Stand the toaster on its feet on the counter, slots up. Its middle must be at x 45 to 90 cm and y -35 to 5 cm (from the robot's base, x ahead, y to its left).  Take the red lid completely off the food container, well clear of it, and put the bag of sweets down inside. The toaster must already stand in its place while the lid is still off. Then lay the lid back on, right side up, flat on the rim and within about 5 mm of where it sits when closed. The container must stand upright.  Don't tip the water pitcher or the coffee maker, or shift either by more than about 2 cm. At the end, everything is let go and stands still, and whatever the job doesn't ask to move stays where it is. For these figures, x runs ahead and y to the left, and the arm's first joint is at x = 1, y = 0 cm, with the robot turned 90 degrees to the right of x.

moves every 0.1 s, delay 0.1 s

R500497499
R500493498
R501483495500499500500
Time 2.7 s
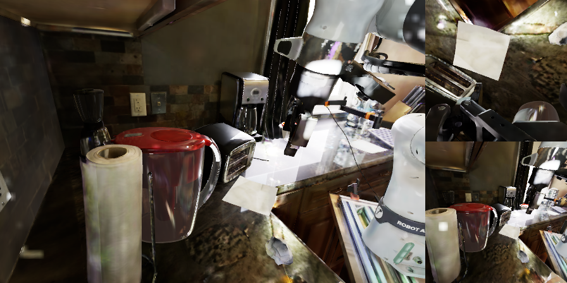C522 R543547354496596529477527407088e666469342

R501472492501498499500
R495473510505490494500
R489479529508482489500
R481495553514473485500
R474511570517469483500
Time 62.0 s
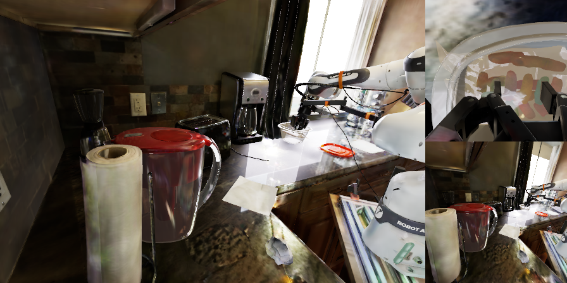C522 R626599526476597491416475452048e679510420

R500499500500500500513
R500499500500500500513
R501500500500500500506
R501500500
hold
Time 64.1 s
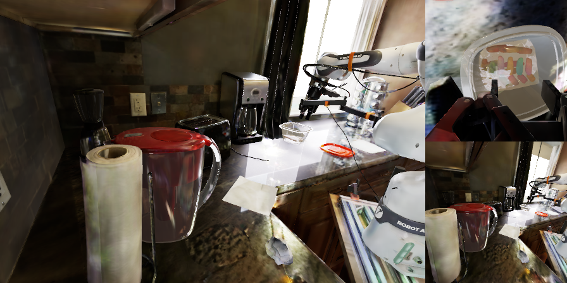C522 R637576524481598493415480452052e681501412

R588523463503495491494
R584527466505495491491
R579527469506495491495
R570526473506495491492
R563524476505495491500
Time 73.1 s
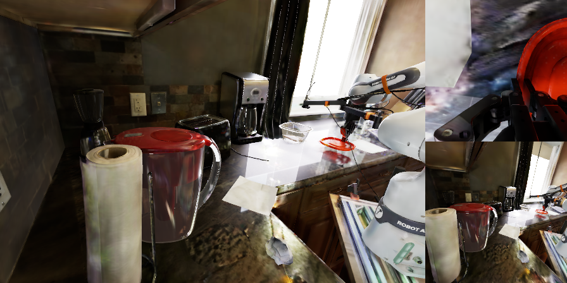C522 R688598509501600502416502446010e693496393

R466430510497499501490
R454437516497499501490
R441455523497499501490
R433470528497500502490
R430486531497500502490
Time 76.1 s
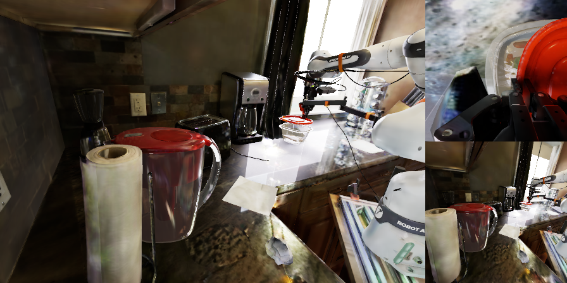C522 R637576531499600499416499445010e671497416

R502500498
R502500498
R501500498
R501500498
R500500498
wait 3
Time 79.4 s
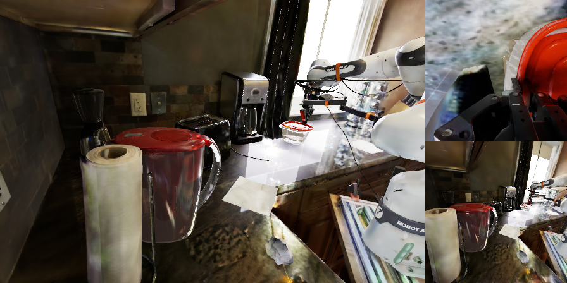C522 R641587537498600500423498436010e672504421

R498503505
R500501502
hold
R500498498
R500499498
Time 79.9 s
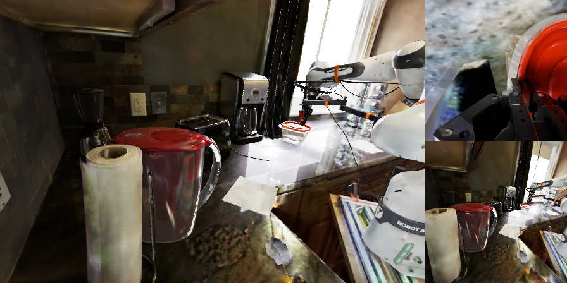C522 R641588540496600501423498436010e671507423

R500499498
R500499498
R500499498
R500499498
R500499498
R500499498
R500499498
R500499498
R500499498
R500499498
R500499498
R500499498
R500499498500500499514
R500499498500500499512
R501499498500500499512
R501499498
R501499498
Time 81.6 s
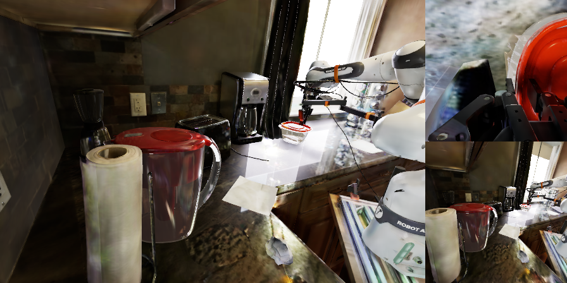C522 R640588540496600501424498436022e671507423

R502500498
R502500498
R502501499
R502501499
R502501499
R502501500
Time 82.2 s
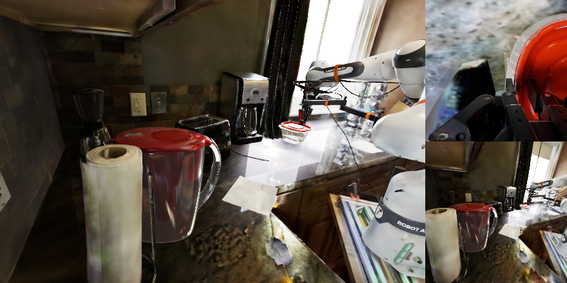C522 R640588539497600501424498435022e671506423

R501497500
R500494501
R500484501
R499476500
R498458500500501501521
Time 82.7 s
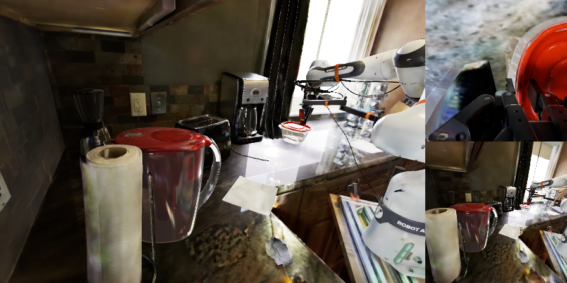C522 R641586539498600501424499435022e671505422

R497443501500501502521
R497445501499501502525
R496454502499501503515
R495473502499500503506
R494488503499499504500
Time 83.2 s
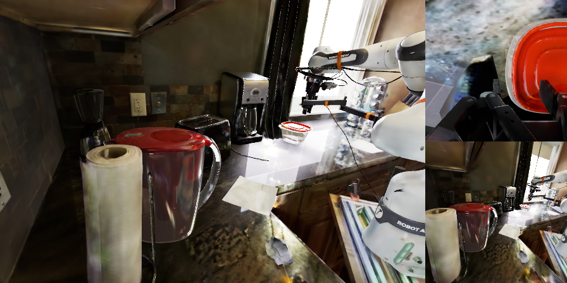C522 R642570538501600502422501437050e669500420

R493497504499498504500
R493500504499498505500
R493500504499498505500
R493500504499498505500
R494500505499499504500
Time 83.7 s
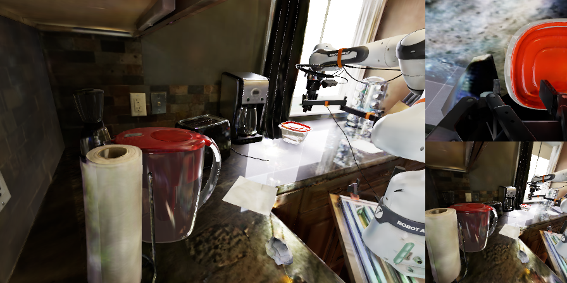C522 R642568538500600502423501437050e668499420

R496501505499499503500
R497502504
R498503503
R499502502
hold
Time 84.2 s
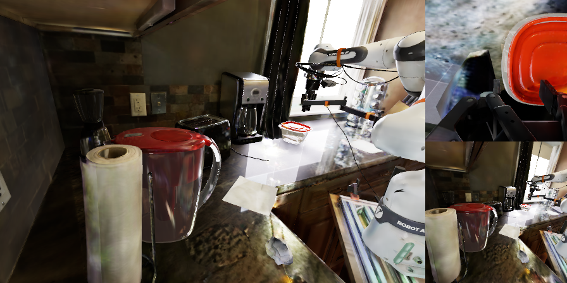C522 R641568539497600501423498436050e668501421

hold
R501498499
R501498499
R501499499
R501499499
R501499499
R501499499
R501499499
R501499499
R501499499
R501499499
R501499499
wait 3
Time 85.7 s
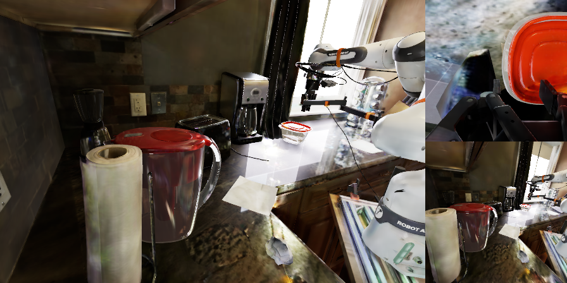C522 R641568540497600501423498436050e667501421

hold
hold
hold
hold
hold
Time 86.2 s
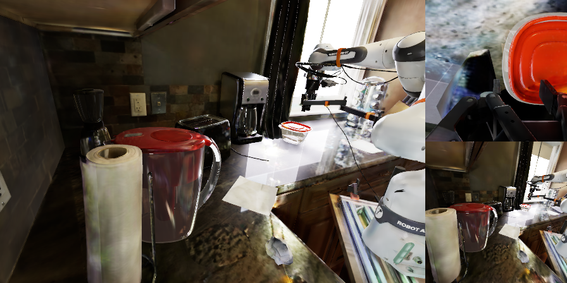C522 R641568539497600501423498436050e667501421

hold
hold
hold
hold
hold
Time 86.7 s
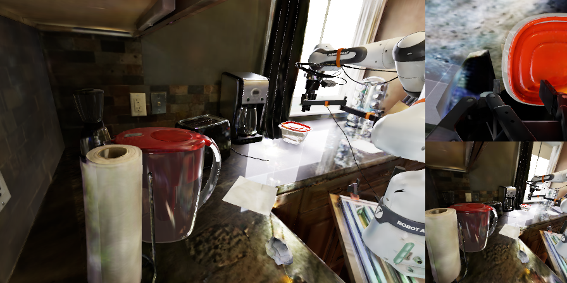C522 R641568539497600500423498436050e667501421

hold
hold
hold
hold
hold
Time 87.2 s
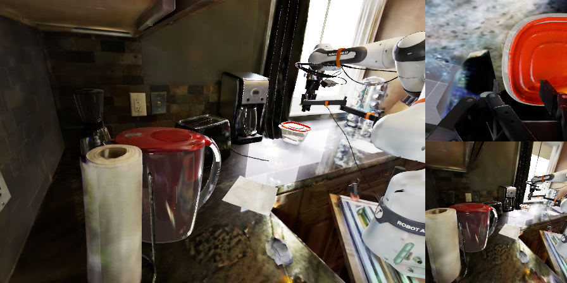C522 R641568539497600500423498436050e667501421

done
